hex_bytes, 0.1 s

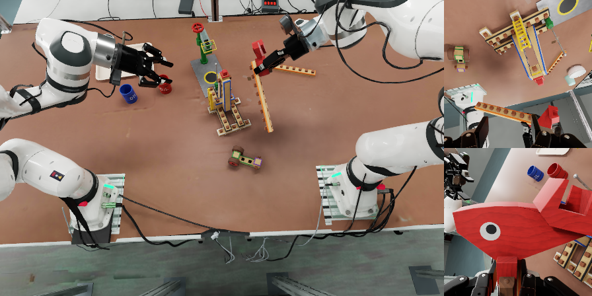R 123 701 594, -82 50 -27, 31 79 53, 31. L -180 663 555, 82 57 9, 3 -20 98, 57. Camera 1030, -1 92 39, 100 1 0

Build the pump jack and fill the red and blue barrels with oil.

82A79384A84380C771FFD7C37D88257F07CE76A5B6
